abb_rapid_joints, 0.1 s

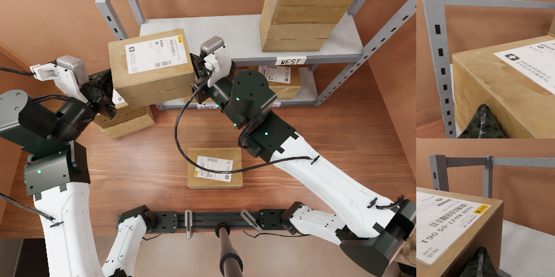R joints 42 84 72 12 4 -1, 369 52 428, 80 60 4, 60 -80 0, 0. L joints 19 60 62 -11 45 2, 335 233 431, 90 -43 -10, -43 -90 5, 0. Camera 50 10 786, 33 3 -94, -2 -100 -4
T_ROB_R: MoveAbsJ [42.2,83.6,72.3,12.3,4.3,-0.9], vmax, fine, tool0;
T_ROB_R: g_MoveTo 0.0;
T_ROB_L: MoveAbsJ [19.1,59.5,62.4,-11.2,45.0,1.7], vmax, fine, tool0;
T_ROB_L: g_MoveTo 0.0;

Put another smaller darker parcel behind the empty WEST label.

T_ROB_R: MoveAbsJ [33.6,85.3,73.6,10.0,-1.3,-2.0], vmax, fine, tool0;
T_ROB_L: MoveAbsJ [5.9,69.2,68.0,-6.7,32.5,-1.5], vmax, fine, tool0;
